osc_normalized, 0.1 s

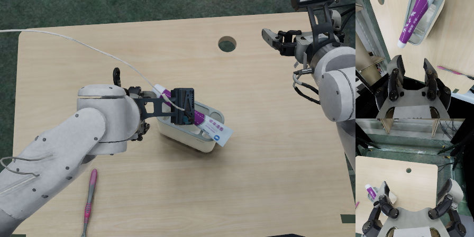R 563 -238 297, 82 13 -55, 14 -99 -2, 126. L 446 65 186, 37 -23 -90, -92 3 -39, 50. Camera 118 20 1057, 33 -2 -94, -7 -100 0

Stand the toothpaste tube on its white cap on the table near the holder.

[0.000, 0.000, 0.000, 0.000, 0.000, 0.000, -1.00, -0.003, -0.055, -0.008, 0.091, -0.027, -0.055, 0.21]
